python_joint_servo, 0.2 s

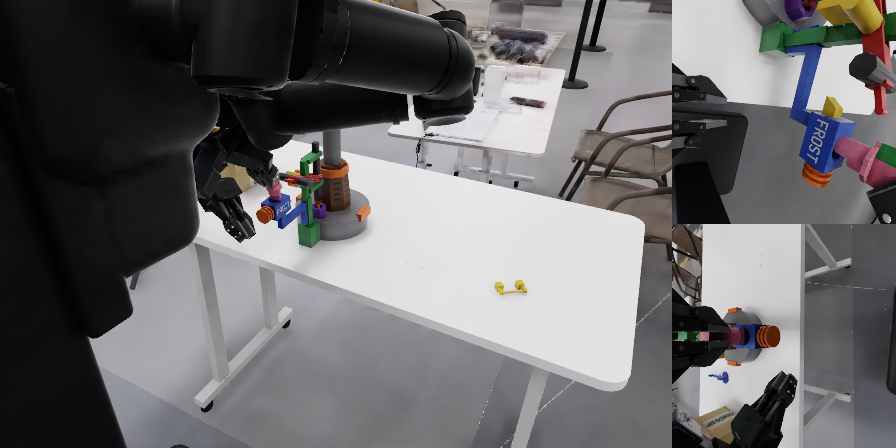R joints -76 -22 113 -135 65 25 96, 276 26 216, 54 3 -84, -8 100 -1, 10. L joints 108 124 55 -100 54 -1 -26, 288 118 58, -10 -73 -67, -96 -11 26, 20. Camera -345 -555 631, 70 48 -52, 56 -83 -1
right.servo_j([-1.322, -0.376, 1.976, -2.356, 1.139, 0.443, 1.684])
right.gripper.move(0.010)
left.servo_j([1.879, 2.169, 0.960, -1.741, 0.949, -0.014, -0.449])
left.gripper.move(0.020)

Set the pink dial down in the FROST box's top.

right.servo_j([-1.315, -0.373, 1.990, -2.341, 1.150, 0.446, 1.674])
right.gripper.move(0.000)
left.gripper.move(0.019)
